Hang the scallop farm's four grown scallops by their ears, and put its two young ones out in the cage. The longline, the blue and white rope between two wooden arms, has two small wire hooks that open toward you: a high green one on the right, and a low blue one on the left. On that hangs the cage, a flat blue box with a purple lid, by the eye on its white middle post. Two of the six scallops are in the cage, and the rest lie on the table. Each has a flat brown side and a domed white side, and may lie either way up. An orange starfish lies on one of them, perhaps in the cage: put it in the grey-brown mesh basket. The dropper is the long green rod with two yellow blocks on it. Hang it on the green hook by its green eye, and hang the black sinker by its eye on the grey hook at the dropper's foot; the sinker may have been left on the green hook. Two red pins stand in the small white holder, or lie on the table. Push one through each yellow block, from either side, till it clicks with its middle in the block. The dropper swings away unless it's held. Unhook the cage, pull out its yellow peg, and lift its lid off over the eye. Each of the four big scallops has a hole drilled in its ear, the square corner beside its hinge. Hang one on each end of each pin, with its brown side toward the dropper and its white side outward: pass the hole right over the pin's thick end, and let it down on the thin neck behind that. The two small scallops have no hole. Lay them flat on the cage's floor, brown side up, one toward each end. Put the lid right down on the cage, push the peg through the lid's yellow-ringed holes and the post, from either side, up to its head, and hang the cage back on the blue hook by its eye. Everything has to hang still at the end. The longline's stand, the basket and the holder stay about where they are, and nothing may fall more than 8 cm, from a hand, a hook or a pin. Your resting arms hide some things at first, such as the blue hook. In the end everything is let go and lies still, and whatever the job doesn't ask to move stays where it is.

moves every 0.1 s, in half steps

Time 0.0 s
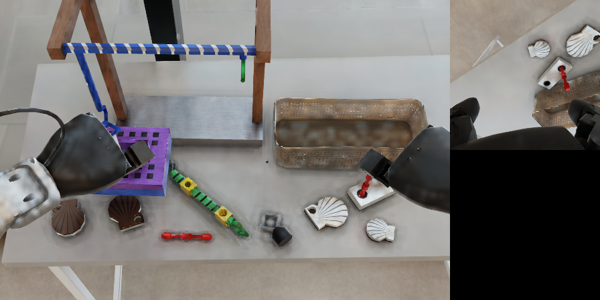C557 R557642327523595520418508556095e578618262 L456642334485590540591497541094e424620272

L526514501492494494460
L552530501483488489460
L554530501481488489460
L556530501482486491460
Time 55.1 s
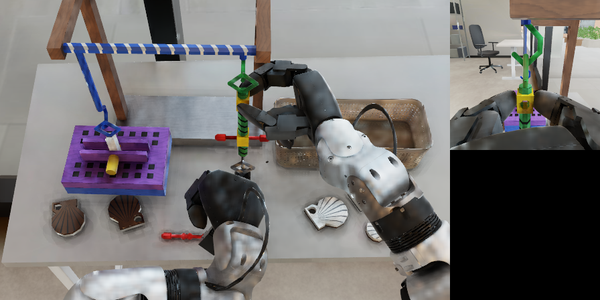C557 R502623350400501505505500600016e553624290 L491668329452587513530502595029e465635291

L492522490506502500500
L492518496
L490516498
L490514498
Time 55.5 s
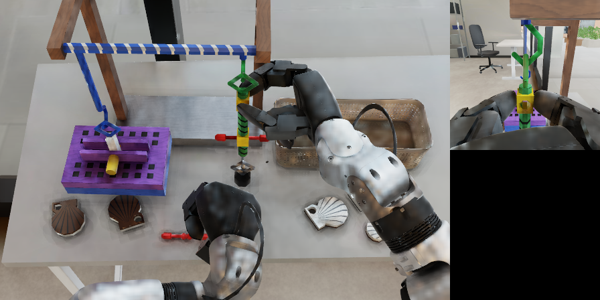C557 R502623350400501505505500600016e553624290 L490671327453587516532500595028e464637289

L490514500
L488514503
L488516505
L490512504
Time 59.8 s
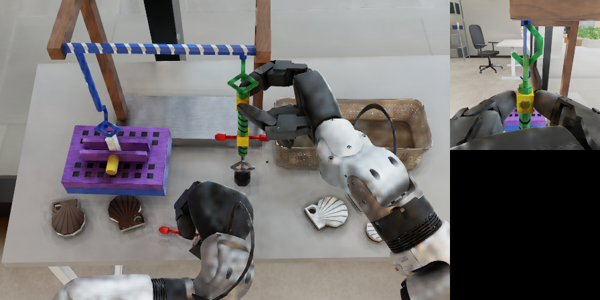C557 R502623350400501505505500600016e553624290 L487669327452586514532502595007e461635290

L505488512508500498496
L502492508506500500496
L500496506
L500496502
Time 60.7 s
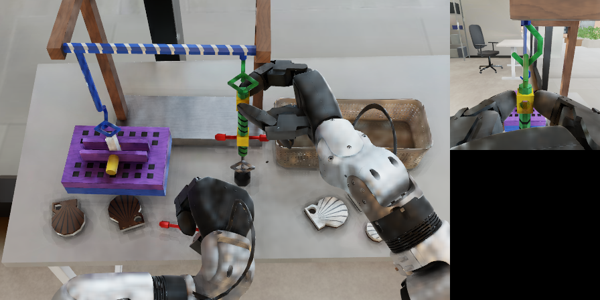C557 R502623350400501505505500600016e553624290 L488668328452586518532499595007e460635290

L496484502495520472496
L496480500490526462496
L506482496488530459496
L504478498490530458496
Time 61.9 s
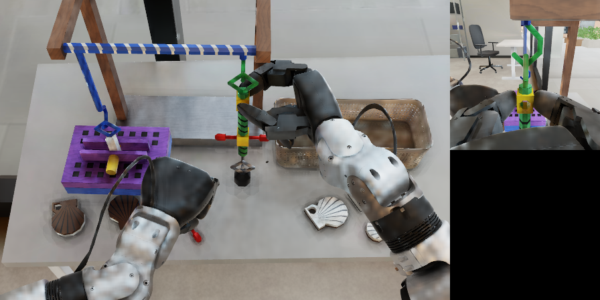C557 R502623350400501505505500600016e553624290 L485661330501598518558485580000e438631283

L502498498
hold
hold
hold
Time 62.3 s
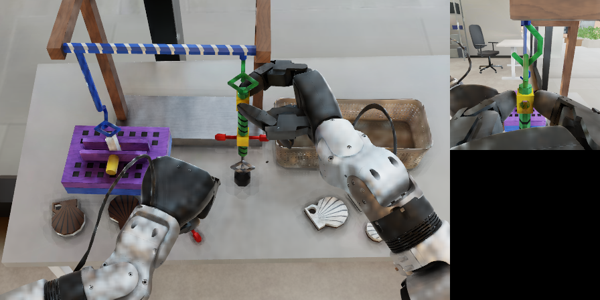C557 R502623350400501505505500600016e553624290 L485661330502598517558485580000e437631283

hold
hold
hold
hold
L490500497504508508528
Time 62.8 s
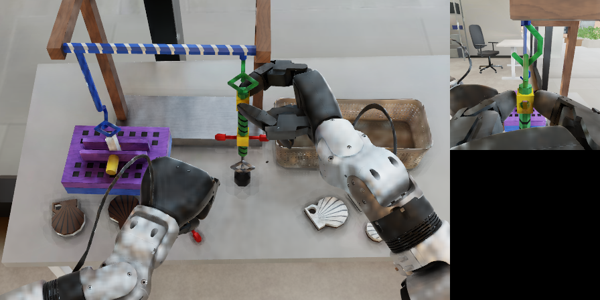C557 R502623350400501505505500600016e553624290 L485661329502598517559485580001e437631282

L480500493509518518528
L473500489513524523524
L477500487515528525516
L477500487515528525512
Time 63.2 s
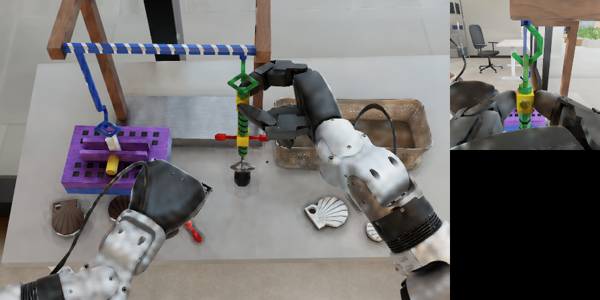C557 R502623350400501505505500600016e553624290 L479660328492597524570488571018e432627280

L477502487513530525509
L477500489513526523507
L481500489511524519506
L486498493511520517506
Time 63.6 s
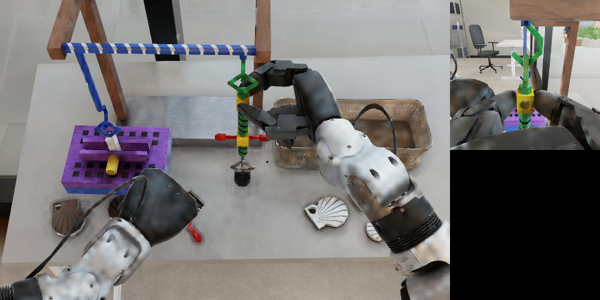C557 R502623350400501505505500600016e553624290 L475660326483593533580494559020e428622278

L494500496507512512506
L492500496506510510506
L488500497507512512505
L484500495509514514505
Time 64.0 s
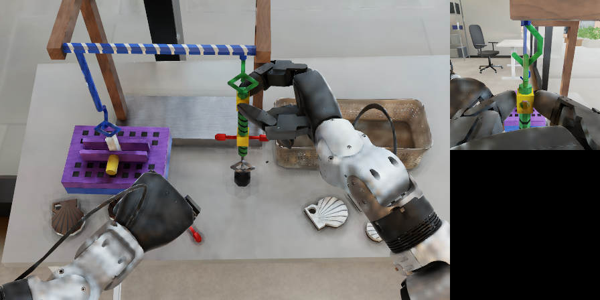C557 R502623350400501505505500600016e553624290 L473660325480591537585497553020e427620277

L488502495507514514505
L494500498504510508505
L496502498502504504505
L498500500502502502505
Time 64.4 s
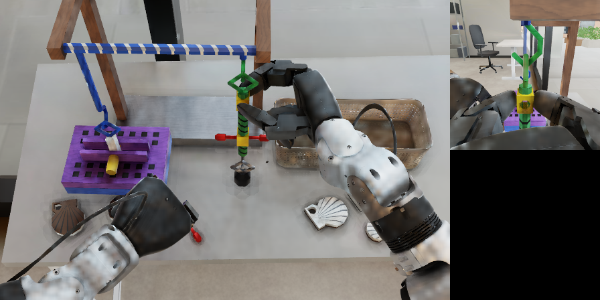C557 R502623350400501505505500600016e553624290 L472660325478589540587499549020e426619277

L496500502502500502505
L496500502500500502505
L498500502500500502505
L498500500500500502505
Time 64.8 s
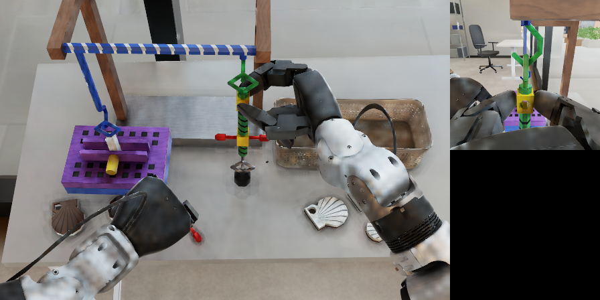C557 R502623350400501505505500600016e553624290 L472660325478589541588499548021e426618277

L496502500500498502505
L498500502500498502505
L498500502500498500505
L500500500500500500505
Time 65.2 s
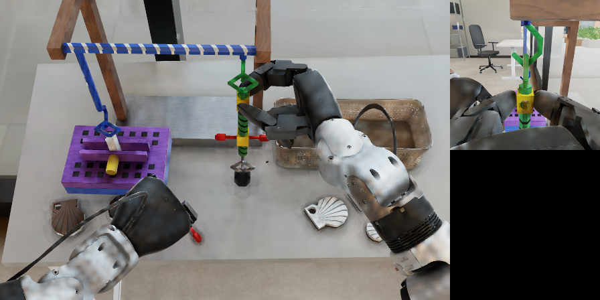C557 R502623350400501505505500600016e553624290 L471660325477589541587500549021e426619277

L500500500500500500505
L522516503500498500505
L544530506500498500505
L554538507502498502505
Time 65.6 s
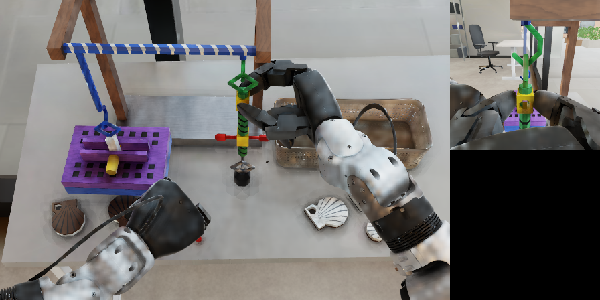C557 R502623350400501505505500600016e553624290 L477664325478589540587499549021e429623279

L544536508502496504505
L530526507502496504505
L520524509502498502505
L516522509502498502505
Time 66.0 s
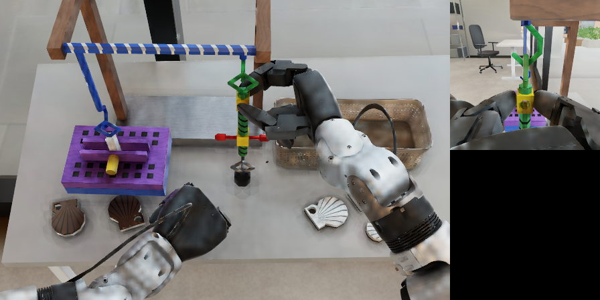C557 R502623350400501505505500600016e553624290 L483669326476589540586500550021e435628282

L516522509502498502505
L510520507502500502505
L502518508502500502505
L502516508500502500505
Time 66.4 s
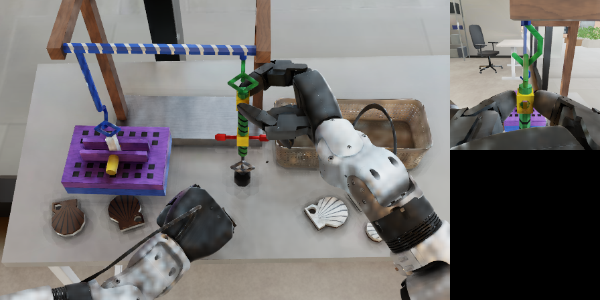C557 R502623350400501505505500600016e553624290 L484672328475588541586500551021e437631283

L504512504500502500505
L502514502498502500505
L502514502498502498505
L502516500498500498505
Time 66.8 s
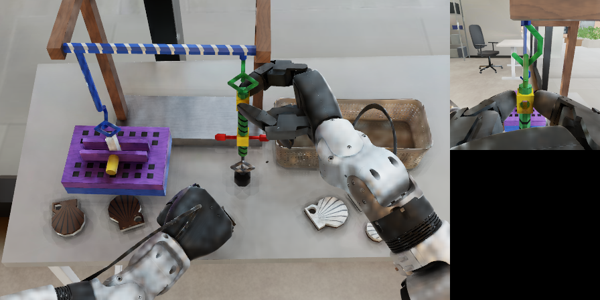C557 R502623350400501505505500600016e553624290 L484674329475587542586500551021e438631283

L504512498498500498505
L502510494496500500505
L500508492494502500505
L502508492494502500505
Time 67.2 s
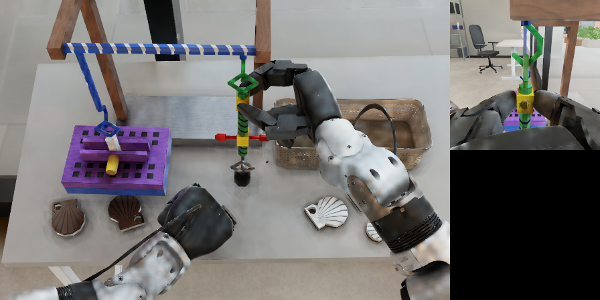C557 R502623350400501505505500600016e553624290 L484674330476587543586498551021e438632283

L502510492494502500505
L502508492496500500505
L502508494496500502505
L502508494496500502505
L502508494496500502505
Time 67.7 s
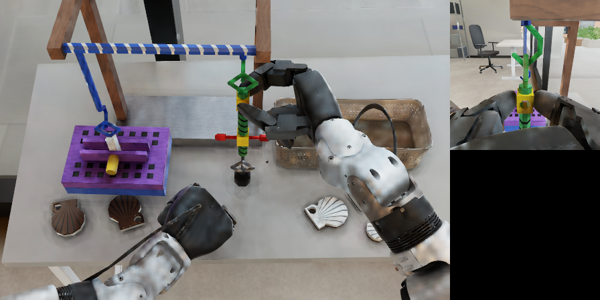C557 R502623350400501505505500600016e553624290 L484674330476587543586499551021e438632283

L500508494496502500505
L500506494496502500505
L502506494496502500505
L500508494496500502505
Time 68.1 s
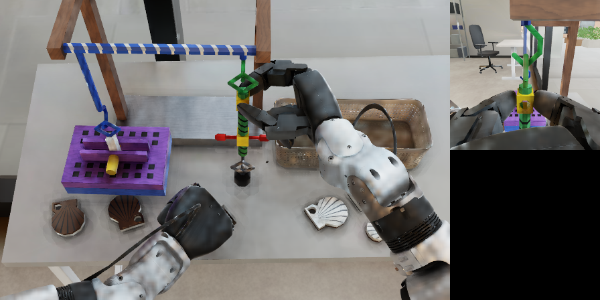C557 R502623350400501505505500600016e553624290 L484674330476587543586498551021e438632283

L500508494496500502505
L500506494498502502505
L502506494498502502505
L502506494498502500505
L500506494498502502478
L502506494498500502478
L500506494498500502485
